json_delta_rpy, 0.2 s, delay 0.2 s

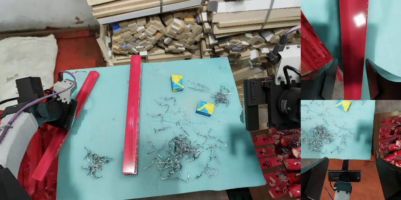R 276 -271 308, 48 0 -88, 1 -100 0, 87. L 414 274 29, 39 -19 -90, -45 -89 -1, 51. Camera 148 -5 764, 38 -3 -92, -10 -99 -1

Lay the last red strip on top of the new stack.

{"left": {"position": {"x": -0.1, "y": 0.7, "z": 0.2}, "grip": 0.57}}
